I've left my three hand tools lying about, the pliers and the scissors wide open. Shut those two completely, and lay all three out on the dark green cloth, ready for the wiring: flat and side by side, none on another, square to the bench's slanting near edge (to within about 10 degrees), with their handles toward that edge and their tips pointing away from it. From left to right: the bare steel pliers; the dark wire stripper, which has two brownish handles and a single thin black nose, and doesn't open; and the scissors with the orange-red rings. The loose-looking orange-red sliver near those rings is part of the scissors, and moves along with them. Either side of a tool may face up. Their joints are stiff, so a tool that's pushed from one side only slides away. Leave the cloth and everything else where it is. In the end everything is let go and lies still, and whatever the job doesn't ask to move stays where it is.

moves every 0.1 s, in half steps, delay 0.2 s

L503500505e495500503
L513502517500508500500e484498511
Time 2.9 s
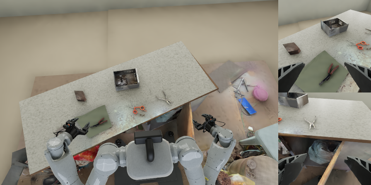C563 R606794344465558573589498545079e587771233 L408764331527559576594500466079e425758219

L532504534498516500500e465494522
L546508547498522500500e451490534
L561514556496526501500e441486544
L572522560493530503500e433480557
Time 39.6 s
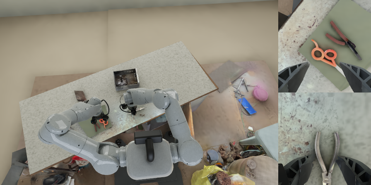C563 R488817369500600500478500597046e538697339 L428804345500600500407500536060e405682295

R574418507502502500519
R574418507
R574420505
R574420505
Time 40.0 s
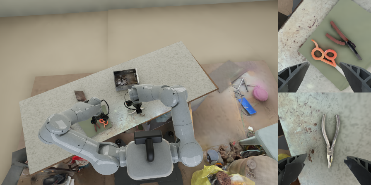C563 R503801369500600499478501598078e549683336 L428804345500600500407500536060e405682295

R572420505
R572420507
R574420505
R574420505
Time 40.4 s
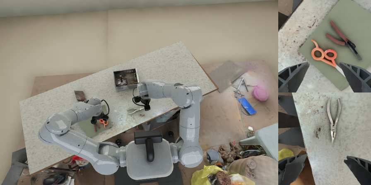C563 R516787370501600499478501598078e560672329 L428804345500600500407500536060e405682295

R572420505
R572420507
R572420507
R572420505
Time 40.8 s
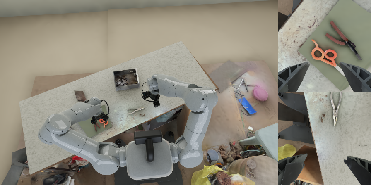C563 R531772370501600499478501597078e571664319 L428804345500600500407500536060e405682295

R572420505
R572422505
R542452506
R513482506
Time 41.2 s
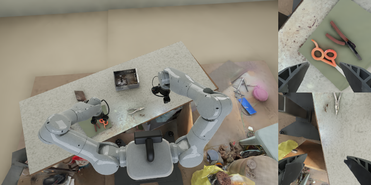C563 R547755371501600500478501598078e579659310 L428804345500600500407500536060e405682295

hold
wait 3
L502498511500506500500e504498509
L511492541503520505500e524492533
L533488577506540511500e549488564
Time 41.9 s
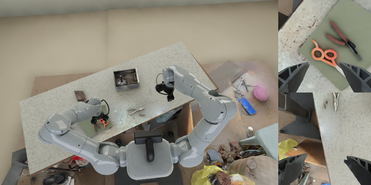C563 R548754371500600500478500598078e581658307 L428804346500600500407500538060e408681298

L573490601506558511500e573492591
L624502602503570507500e592506606
L668518583498576502500e604522608
L698532550492576497500e608538601
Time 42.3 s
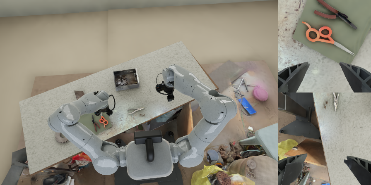C563 R548754371500600500478500598078e581658307 L442802364493600505429492570060e420681312

L702538517491568492500e599548581
L672534493490552490500e581544559
L612522486493532493500e551532534
L545508496498512498500e520514514
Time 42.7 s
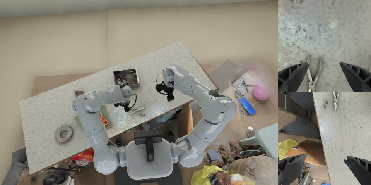C563 R548754371500600500478500598078e581658307 L480809369499600501471499596060e438686328

L510502500
hold
hold
hold
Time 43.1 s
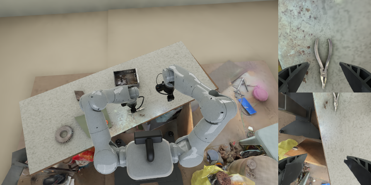C563 R548754371500600500478500598078e581658307 L486810369500600500476500597060e443690331

L500518500e503512507
L498552498e507534518
L499562494e507540518
L498536491e504524511
L500508498
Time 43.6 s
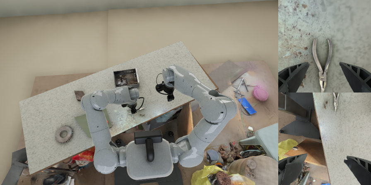C563 R548754371500600500478500598078e581658307 L486817369500600500476500597060e443693333

hold
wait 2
L502502502
L502504502500502500500
L500508500
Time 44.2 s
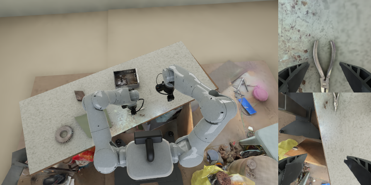C563 R548754371500600500478500598078e581658307 L486818368500600500476500597060e444695334

L500508498
L500506498
L500506500e512496502
L500506500e514496503
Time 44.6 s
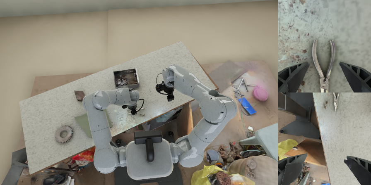C563 R548754371500600500478500598078e581658307 L486819368500600500477500597060e445696334

L496504501
L498504502
L500504502
L500506500
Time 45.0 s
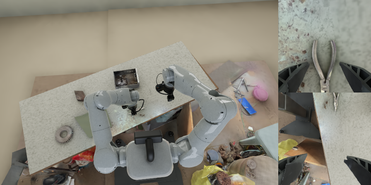C563 R548754371500600500478500598078e581658307 L486820368500600500477500597060e446696334

L500506500
L498508498
L498508500
L500506498
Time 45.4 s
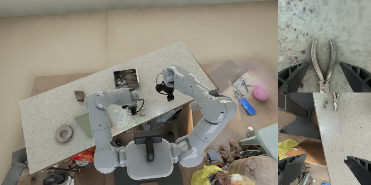C563 R548754371500600500478500598078e581658307 L486821369500600500477500597060e446696334

L500500500
hold
L500498500
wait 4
L498498500
L498498498
L498498498500500500460
L498500498500500500460
L498500500500500500460
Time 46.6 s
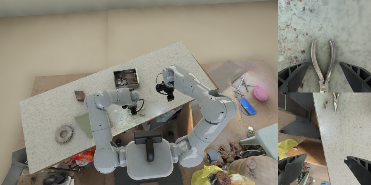C563 R548754371500600500478500598078e581658307 L486821369500600500477500597042e446696334

L498500500500500500463
L498500500500500500462
L500500500500500500462
L500484500
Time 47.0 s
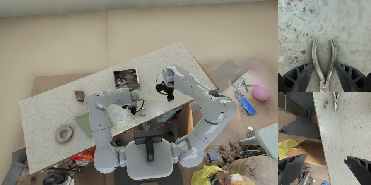C563 R548754371500600500478500598078e581658307 L486821368500600500477500597039e446694334

L500468500
L501440504
L504422503
L503446505
L503480505
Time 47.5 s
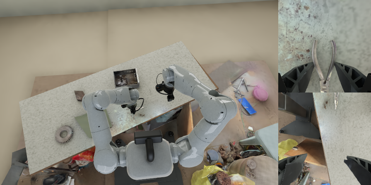C563 R548754371500600500478500598078e581658307 L486810368500600500477500597039e445690332

hold
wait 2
L489496506502494500490e494498497
L455488522506482501490e478488488
L403478541512464502490e458476474
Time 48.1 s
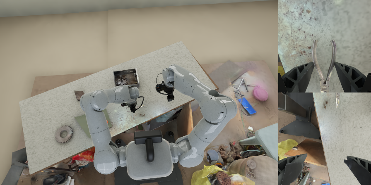C563 R548754371500600500478500598078e581658307 L486808369500600500476500597039e442686329

L354466553518446503490e437466456
L317458546522434504490e421464441
L292456525522422502490e412466425
L279460494520412500490e407472410
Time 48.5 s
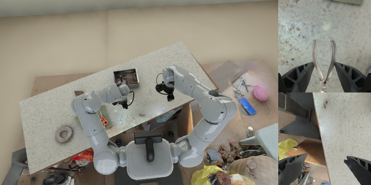C563 R548754371500600500478500598078e581658307 L458802378496599511442489581039e431682321

L282472458517408497490e407484400
L305492422509408494490e409498396
L339516393504410489490e417514395
L385536375497418485490e427528401
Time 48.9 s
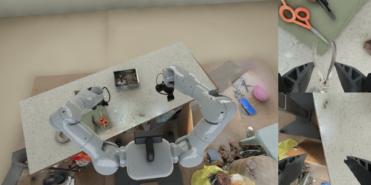C563 R548754371500600500478500598078e581658307 L415797370488598517405484526039e413679302

L428552369491426482490e437538411
L469556379487438481490e451542424
L498552398487452483490e462540440
L514540425490466486490e475532457
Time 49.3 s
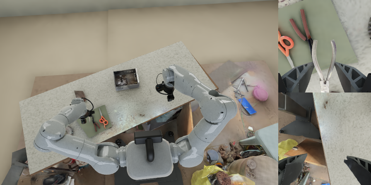C563 R548754371500600500478500598078e581658307 L398807344493600505404495471039e400685285

L512524457494482491490e486520475
L503508484499494496490e496508491
hold
hold
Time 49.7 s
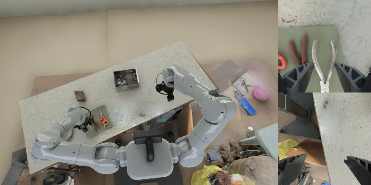C563 R548754371500600500478500598078e581658307 L400813333501600500410501457039e396690278

hold
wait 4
L500510502
L500522502
L500528498
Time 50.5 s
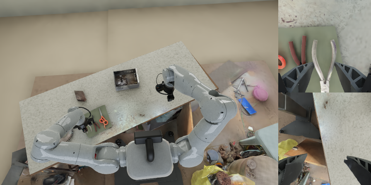C563 R548754371500600500478500598078e581658307 L400814334500600501410501457039e395691278

L500528498
L500522498
L500516498
L498508500500500502514
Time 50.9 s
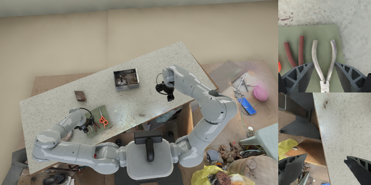C563 R548754371500600500478500598078e581658307 L400818333500600500410501457039e394694279

L498504500498500500511
L500502500498500500509
L501504496
L501504496
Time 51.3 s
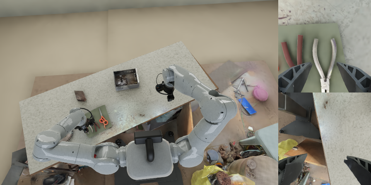C563 R548754371500600500478500598078e581658307 L400819334500600500410500457049e393696279

L501504496
L501486496
L500468498
L500446502
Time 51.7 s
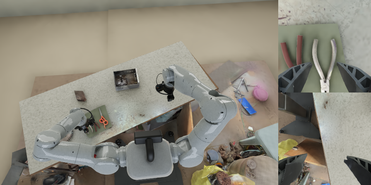C563 R548754371500600500478500598078e581658307 L400818333500600499410500457049e394694279

L500432500
L498456502
L498488502
hold
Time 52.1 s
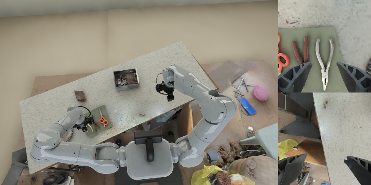C563 R548754371500600500478500598078e581658307 L400808334500600500410500457049e397687277

hold
hold
L474468485500500500530
L446436474500500500530
L427420475502498502517
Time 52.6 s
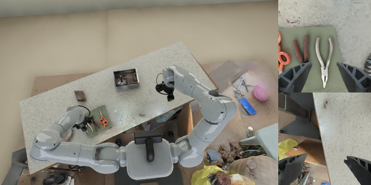C563 R548754371500600500478500598078e581658307 L399806332501600499410501457062e398684275

L425422474
L425422474e534454472
L427422475e535456478
L452452483
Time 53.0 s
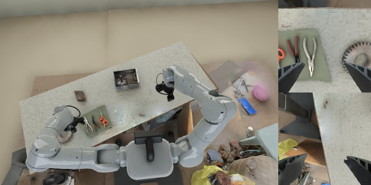C563 R548754371500600500478500598078e581658307 L383788326501600500409501458078e403676267

L482484497
hold
hold
hold
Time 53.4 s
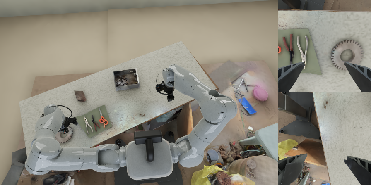C563 R548754371500600500478500598078e581658307 L379784324500600500410500457078e406672266

hold
hold
hold
hold
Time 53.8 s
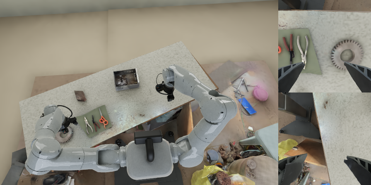C563 R548754371500600500478500598078e581658307 L379784324500600500410500457078e406672266

hold
hold
hold
hold
